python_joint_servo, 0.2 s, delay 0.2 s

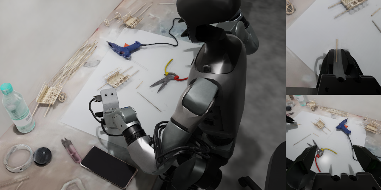R joints 9 -38 -67 -50 15 74 84, 176 -268 184, 73 36 -58, 42 -91 -3, 82. L joints -28 52 -17 -23 -32 59 -30, 281 114 38, 41 -53 -75, -79 -62 1, 17. Camera -66 621 847, 27 -60 -76, -91 -42 1
right.servo_j([0.165, -0.660, -1.165, -0.872, 0.262, 1.293, 1.472])
right.gripper.move(0.082)
left.servo_j([-0.496, 0.916, -0.290, -0.398, -0.553, 1.033, -0.517])
left.gripper.move(0.017)

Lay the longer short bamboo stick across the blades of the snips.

left.servo_j([-0.500, 0.899, -0.338, -0.344, -0.516, 0.981, -0.523])
left.gripper.move(0.016)
